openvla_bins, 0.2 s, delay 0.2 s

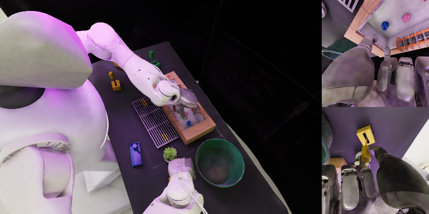R 66 275 742, 12 53 84, -24 84 -50, 19, tips -46 -82 197, -43 -108 196, -26 -77 97, -6 -79 92, 12 -86 83. L 143 43 917, 15 62 77, 88 -44 18, 34, tips -48 75 195, -46 121 196, -27 81 94, -5 83 90, 13 89 80. Camera 891, 0 -53 -85

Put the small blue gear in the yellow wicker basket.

128 128 128 128 128 128 0 128 128 128 128 128 128 128 128 128 128 128 128 128 128 128 129 134 130 133 125 128 85 128 128 128 128 128 128 128 128 128 128 128 128 128 128 128
